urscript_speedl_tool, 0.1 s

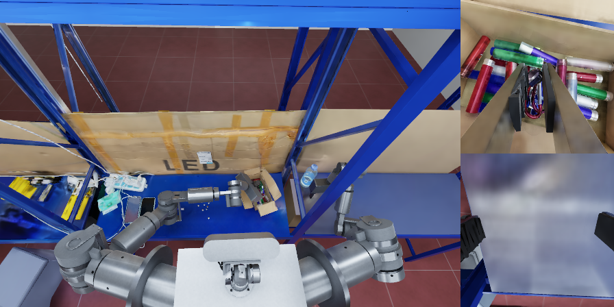R 535 1224 561, -1 100 -2, 100 1 7, 96. L 182 1234 604, 51 81 30, 50 0 -86, 12. Camera 1299, 1 82 57, 100 -1 0

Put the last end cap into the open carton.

speedl(in_tool([0.000, 0.000, 0.000, 0.00, 0.00, 0.00]), a=5) # right
rq_move(0) # right
speedl(in_tool([-0.017, -0.001, 0.031, 0.00, 0.00, 0.00]), a=5) # left
rq_move(230) # left
